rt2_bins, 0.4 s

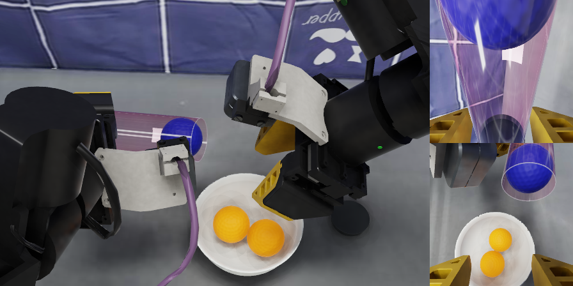R 301 0 137, 9 66 -75, 99 -10 3, 44. L 349 149 128, 86 -17 -48, -49 -6 -87, 41. Camera 7 49 583, 59 -1 -81, -1 -100 0

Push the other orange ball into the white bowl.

0 121 112 137 128 128 129 133 143 125 146 59 166 95 255
